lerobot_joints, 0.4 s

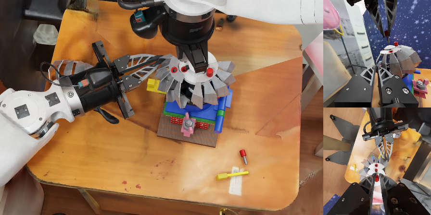R joints 16 -75 -30 -78 39 36 59, 466 -31 274, 3 2 -100, 97 24 4, 11. L joints 53 -56 -20 -58 -40 -41 -29, 498 18 189, 41 -91 -3, -88 -38 -28, 1. Camera 95 19 924, 39 -1 -92, -2 -100 0
{"right_j1.pos": 15.5, "right_j2.pos": -75.0, "right_j3.pos": -30.3, "right_j4.pos": -77.6, "right_j5.pos": 38.7, "right_j6.pos": 36.3, "right_j7.pos": 59.1, "right_grip.pos": 13, "left_j1.pos": 52.6, "left_j2.pos": -56.3, "left_j3.pos": -20.0, "left_j4.pos": -57.7, "left_j5.pos": -39.5, "left_j6.pos": -40.7, "left_j7.pos": -29.0, "left_grip.pos": 2}

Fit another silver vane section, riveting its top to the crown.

{"right_j1.pos": 15.5, "right_j2.pos": -75.0, "right_j3.pos": -30.3, "right_j4.pos": -77.6, "right_j5.pos": 38.7, "right_j6.pos": 36.3, "right_j7.pos": 59.1, "right_grip.pos": 0, "left_j1.pos": 50.5, "left_j2.pos": -52.6, "left_j3.pos": -18.7, "left_j4.pos": -65.8, "left_j5.pos": -35.5, "left_j6.pos": -30.9, "left_j7.pos": -25.2, "left_grip.pos": 0}
